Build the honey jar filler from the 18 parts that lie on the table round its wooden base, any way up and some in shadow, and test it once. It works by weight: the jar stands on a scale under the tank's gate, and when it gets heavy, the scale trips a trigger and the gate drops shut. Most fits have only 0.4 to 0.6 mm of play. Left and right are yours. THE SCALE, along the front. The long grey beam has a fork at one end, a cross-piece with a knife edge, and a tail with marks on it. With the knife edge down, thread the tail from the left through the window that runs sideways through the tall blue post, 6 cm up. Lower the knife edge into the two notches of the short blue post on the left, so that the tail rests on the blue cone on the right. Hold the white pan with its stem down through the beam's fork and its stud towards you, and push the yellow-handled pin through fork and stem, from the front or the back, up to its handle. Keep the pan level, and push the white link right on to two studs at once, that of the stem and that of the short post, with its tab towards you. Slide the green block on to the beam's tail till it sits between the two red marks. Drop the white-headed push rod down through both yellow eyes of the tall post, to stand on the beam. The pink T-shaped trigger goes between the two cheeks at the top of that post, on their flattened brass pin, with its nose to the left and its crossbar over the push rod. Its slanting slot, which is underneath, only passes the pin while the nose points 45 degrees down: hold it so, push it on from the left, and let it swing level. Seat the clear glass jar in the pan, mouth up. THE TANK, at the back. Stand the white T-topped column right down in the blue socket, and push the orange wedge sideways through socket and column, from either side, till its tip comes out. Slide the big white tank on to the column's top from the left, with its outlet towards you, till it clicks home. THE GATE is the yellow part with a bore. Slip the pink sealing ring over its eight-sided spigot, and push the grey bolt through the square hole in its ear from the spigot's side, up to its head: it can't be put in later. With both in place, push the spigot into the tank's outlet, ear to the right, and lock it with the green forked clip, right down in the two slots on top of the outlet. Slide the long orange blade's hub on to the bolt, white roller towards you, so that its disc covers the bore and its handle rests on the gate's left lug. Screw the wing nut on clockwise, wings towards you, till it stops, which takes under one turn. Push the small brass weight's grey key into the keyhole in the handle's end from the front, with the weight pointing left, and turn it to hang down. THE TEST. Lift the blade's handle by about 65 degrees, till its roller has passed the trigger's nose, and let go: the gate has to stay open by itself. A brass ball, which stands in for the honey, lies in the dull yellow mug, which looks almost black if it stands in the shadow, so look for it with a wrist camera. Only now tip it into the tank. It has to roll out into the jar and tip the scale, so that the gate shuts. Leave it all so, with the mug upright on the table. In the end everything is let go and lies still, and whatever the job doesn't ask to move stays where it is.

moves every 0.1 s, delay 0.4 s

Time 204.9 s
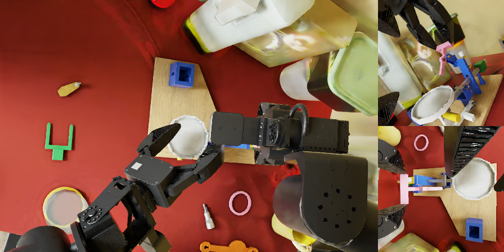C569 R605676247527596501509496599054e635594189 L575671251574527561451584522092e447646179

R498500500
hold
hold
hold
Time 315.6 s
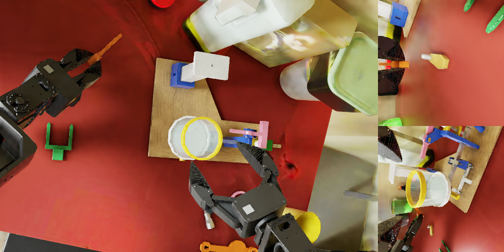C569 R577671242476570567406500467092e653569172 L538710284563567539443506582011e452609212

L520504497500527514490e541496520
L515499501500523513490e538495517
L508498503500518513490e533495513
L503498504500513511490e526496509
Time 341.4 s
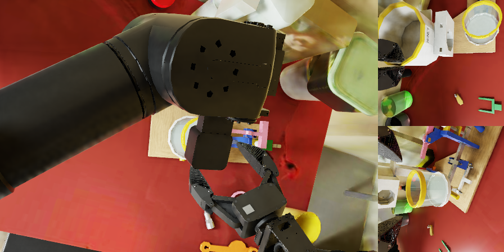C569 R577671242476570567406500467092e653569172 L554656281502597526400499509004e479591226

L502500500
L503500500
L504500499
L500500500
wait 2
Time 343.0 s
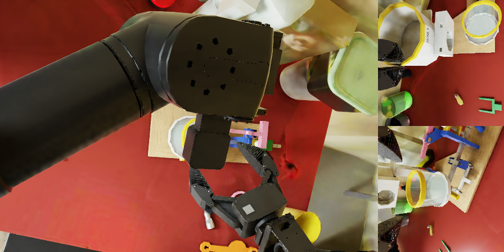C569 R577671242476570567406500467092e653569172 L553656281503597525400500510004e479591226

L498499501
L498499501
L498499501
hold
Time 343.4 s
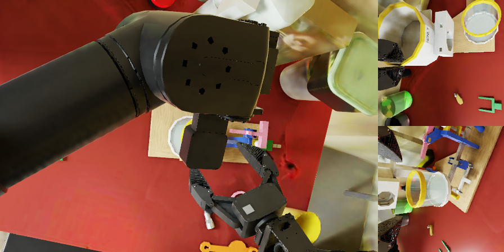C569 R577671242476570567406500467092e653569172 L553656281503597525401500510004e478592226

hold
hold
L499500500500499500497
L499501499500498499497
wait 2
L503500499
L503500499
L503500499
L503500499
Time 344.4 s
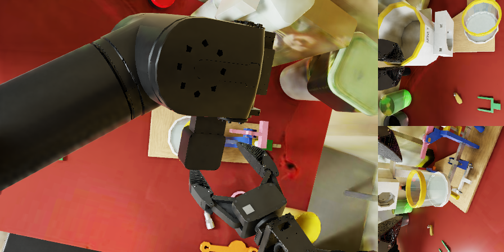C569 R577671242476570567406500467092e653569172 L552657281503597525400501509004e477592226

L504500499
L503500500
L502500500
L502501500
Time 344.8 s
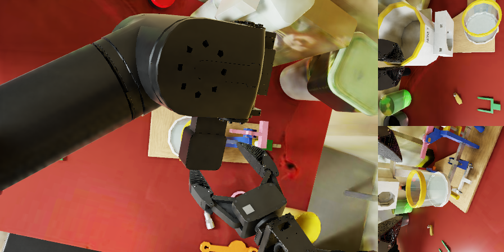C569 R577671242476570567406500467092e653569172 L552657281503597525400501508004e477592226

L502501499
L502501499
L502501499
L503501499
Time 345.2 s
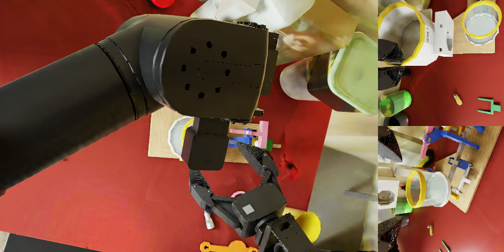C569 R577671242476570567406500467092e653569172 L553656281503597526400501508004e478592226

L503501499
L503501499
L503501500
L503501500
L503501499
L503501499
L503501499
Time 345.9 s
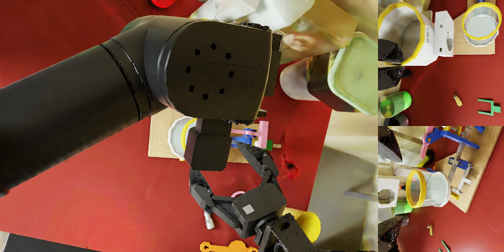C569 R577671242476570567406500467092e653569172 L554656281503597526400501508004e479592226

L504501499
L504501499
L504501499
L500500500
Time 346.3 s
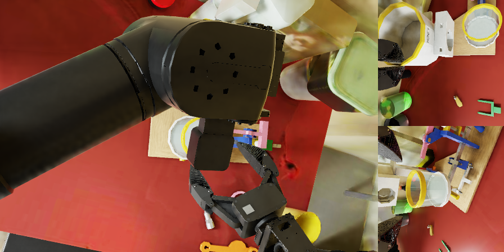C569 R577671242476570567406500467092e653569172 L555656281503597526400501508004e479592226

hold
hold
hold
hold
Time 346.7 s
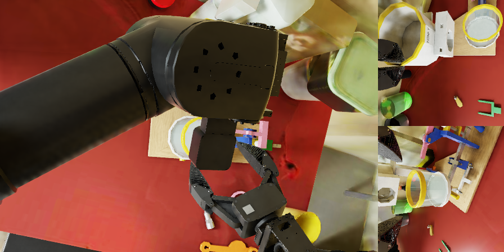C569 R577671242476570567406500467092e653569172 L555656281503597526400500508004e480592226

L502500500
L503500499
L503500499
L504500499
L504500499
L504500499
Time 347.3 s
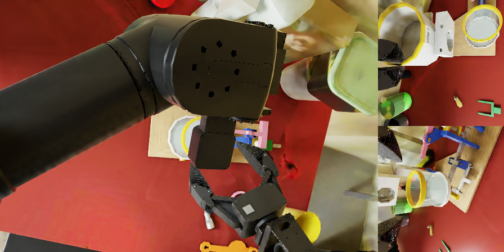C569 R577671242476570567406500467092e653569172 L555656281503597525400501508004e480592226

L500500500
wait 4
L500500500
L499500500
L498500500
L497500500
L496500500
L496500501
L497499501
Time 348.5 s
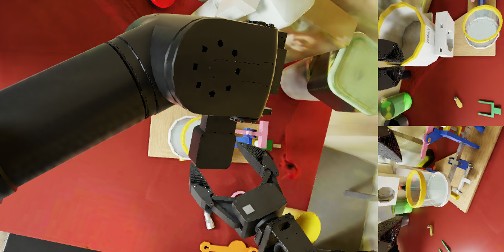C569 R577671242476570567406500467092e653569172 L555656281503597525400501508004e479592226

L498499501
L498499501
L498499501
L498499501
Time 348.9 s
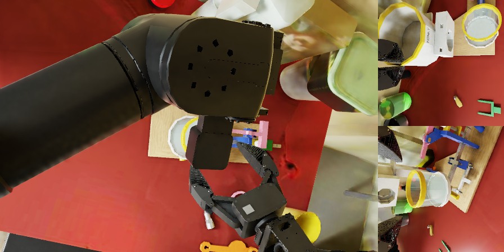C569 R577671242476570567406500467092e653569172 L554656281503597525400501509004e479592226

L498499501
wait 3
L500500500500499500497
L500501499500498499497
hold
L501501500
L503501500
L504501500
L504501500
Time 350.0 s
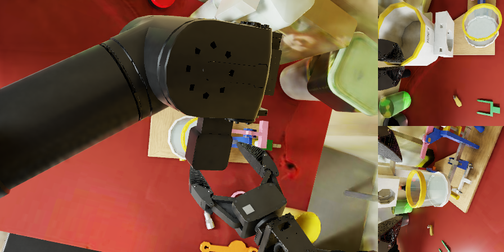C569 R577671242476570567406500467092e653569172 L554656281503597525400501507004e478592226

L503501500
L503501499
L503501499
L503501499
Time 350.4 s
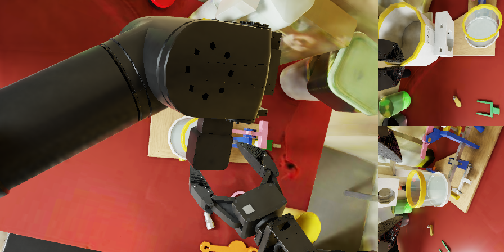C569 R577671242476570567406500467092e653569172 L554656281503597525400502507004e478592226

L503501499
L503501499
L503501499
L502501499
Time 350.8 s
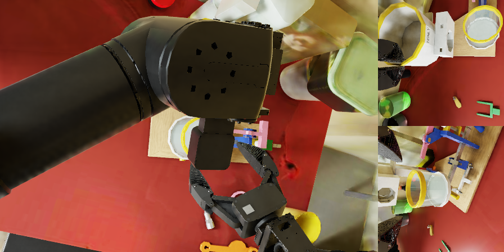C569 R577671242476570567406500467092e653569172 L555656281503597525400502507004e479592226

L502501499
L502501499
L502501499
L502501499
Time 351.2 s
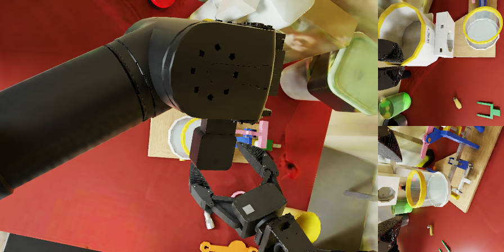C569 R577671242476570567406500467092e653569172 L556656281504597526400502507004e479592226

L503501499
L504501499
L504501499
L500500500
L500500500
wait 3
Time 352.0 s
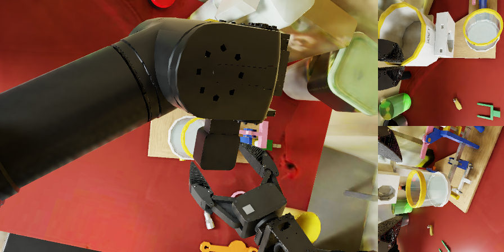C569 R577671242476570567406500467092e653569172 L556656281503597525400502507004e480592227

L501500500
L502500499
L503500499
L504500499
L504500499
L500500500
L500500500
hold
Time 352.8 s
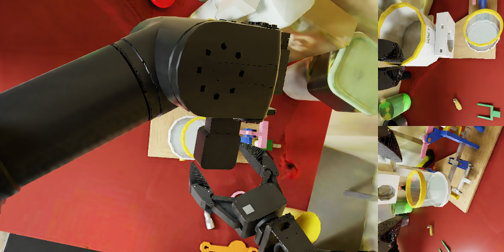C569 R577671242476570567406500467092e653569172 L557656281503597525400502507004e480592227

hold
L499500500
L498500500
L497500500
L497500500
L496500500
L496500501
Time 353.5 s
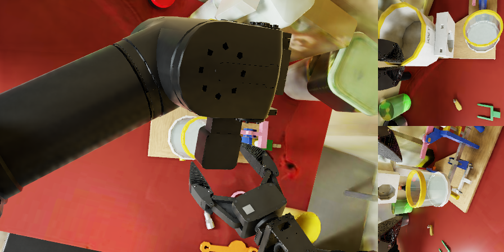C569 R577671242476570567406500467092e653569172 L557656281504597525400502507004e480592227

L496500501
L497499501
L497499501
L497499501
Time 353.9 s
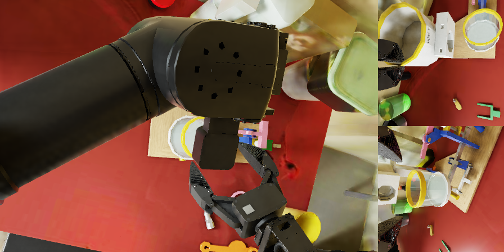C569 R577671242476570567406500467092e653569172 L556656281504597525400502507004e480592227

L497499501
L498499501
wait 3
L500499500
L501499500
L502500500501499500497
L503500499
L503500499
L503500500
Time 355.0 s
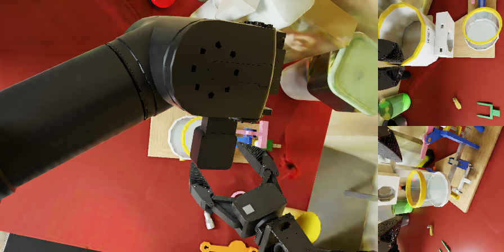C569 R577671242476570567406500467092e653569172 L556656281504597525400502507004e479592226

L504500500
L505500500
L505500500
L505500500
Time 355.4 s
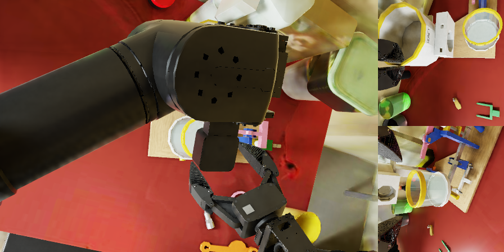C569 R577671242476570567406500467092e653569172 L556656281503597526400502506004e480592226

L505500500
L506500499
L506500499
L507501499
L507501499
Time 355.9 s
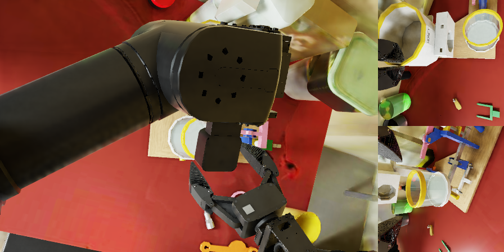C569 R577671242476570567406500467092e653569172 L557656281503597526400501506004e480592227

L507501499
L507501499
L507501499
L507501499
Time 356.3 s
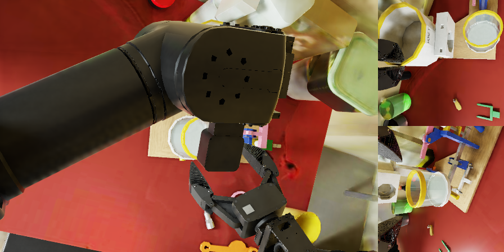C569 R577671242476570567406500467092e653569172 L558656281503597526400501506004e481592227

L506501499
L506501499
L505501499
L505501499
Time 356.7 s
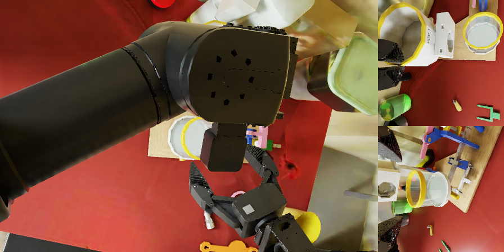C569 R577671242476570567406500467092e653569172 L559656281503597526400501506004e482592227

L504501499
L504501499
L504501499
L504501499
L503501499
L502501499
L502501499
L503500499
L504500499499499500497
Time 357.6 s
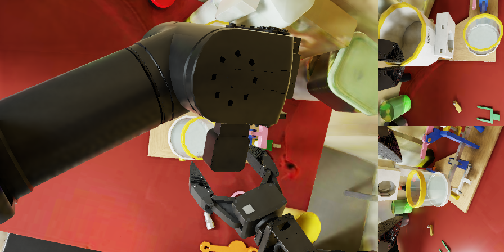C569 R577671242476570567406500467092e653569172 L560656281503597526400502505004e483592227

L504500499
L503499499
L500500500
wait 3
L500500500
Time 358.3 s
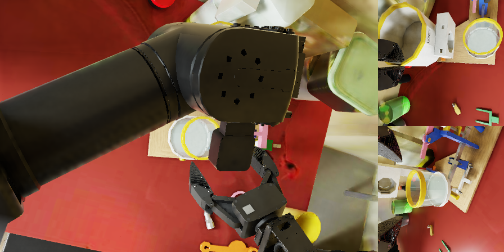C569 R577671242476570567406500467092e653569172 L561656281503597525400502505004e484592227

L501500500
L502500499
L502500499
L502500499
L503500499
L503500500
L502499500
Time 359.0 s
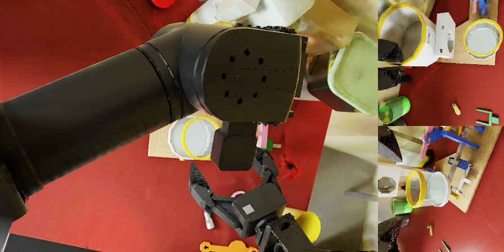C569 R577671242476570567406500467092e653569172 L562656280503597525400502505004e485592227

L502500499
L502500499
L503500499
L503500500
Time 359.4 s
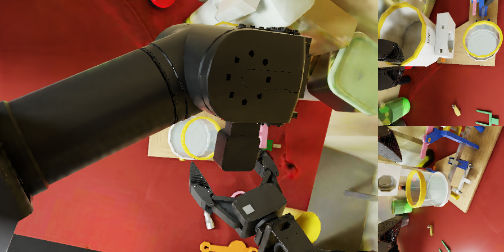C569 R577671242476570567406500467092e653569172 L562656280503597525400502505004e485592228

L503500500
L503500499
L503500499
L502500499
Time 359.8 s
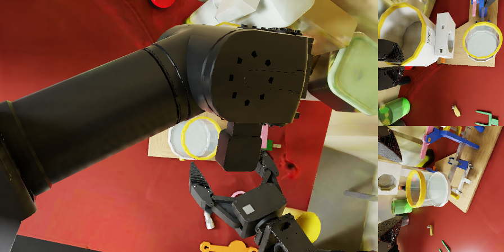C569 R577671242476570567406500467092e653569172 L563656280503597525400501505004e486592228

L502500500
L503500500
L503500499e502494500
L502500499e501494500
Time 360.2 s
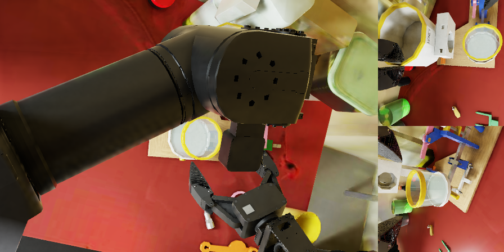C569 R577671242476570567406500467092e653569172 L564656280503597525400501505004e487591228

L501499500
L502499500
L503499500
L503499500
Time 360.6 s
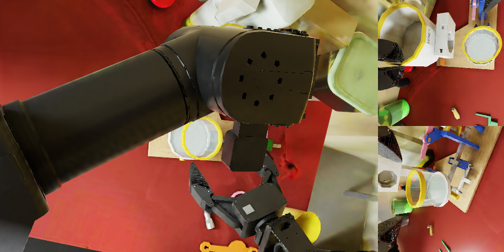C569 R577671242476570567406500467092e653569172 L565656280503597525400502505004e488591228

L502500500
L502499500
L503499500
L503499500
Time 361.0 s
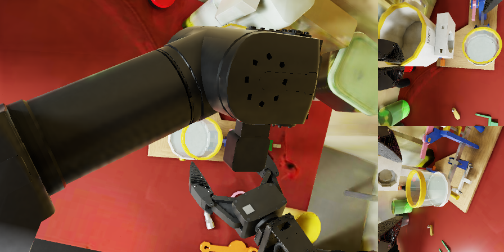C569 R577671242476570567406500467092e653569172 L566656280503597525400501505004e488590228

L503499500
L502500499
L502500499
L502499499
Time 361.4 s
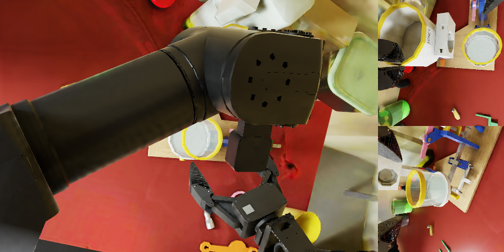C569 R577671242476570567406500467092e653569172 L566656280502597525400501505004e489590228

L502499500
L502500500
L502500499
L502500499
L500500500
L498499500
L498499500500500500515
L499500500500500500515
L499500500500500500513
L498501500500500500506
L497502500
